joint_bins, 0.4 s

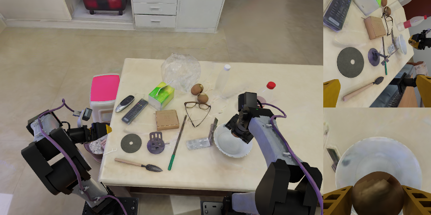R joints -5 82 60 -50 11 37, 300 -286 113, 28 -21 -94, -68 -73 -3, 56. L joints 44 95 63 -86 59 58, 249 273 156, 42 -78 -45, -19 -57 80, 92. Camera -88 39 827, 57 1 -82, 4 -100 1

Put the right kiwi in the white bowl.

129 144 114 158 132 128 140 128 128 128 128 128 128 254
